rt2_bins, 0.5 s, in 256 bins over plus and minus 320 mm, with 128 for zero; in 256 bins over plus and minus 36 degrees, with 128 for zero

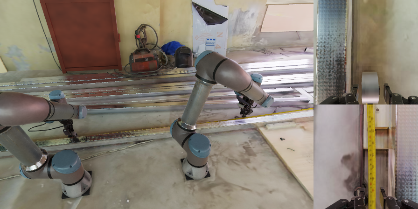R 330 -784 73, 1 0 -100, -100 0 -1, 28. L 343 411 60, 0 0 -100, 100 0 0, 46. Camera -620 -10 1003, 77 -12 -62, -15 -99 0

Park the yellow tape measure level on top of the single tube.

0 128 128 125 128 128 128 176 128 128 125 128 128 128 120
